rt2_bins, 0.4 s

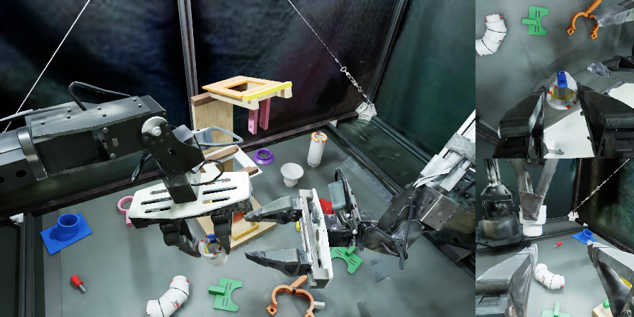R 29 44 208, 40 91 6, 91 -41 9, 54. L 20 111 233, -11 -23 -97, -40 -88 26, 34. Camera -225 189 633, 67 -32 -67, -42 -91 1

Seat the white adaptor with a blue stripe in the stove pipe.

0 119 134 131 125 137 126 50 128 128 128 128 128 128 255
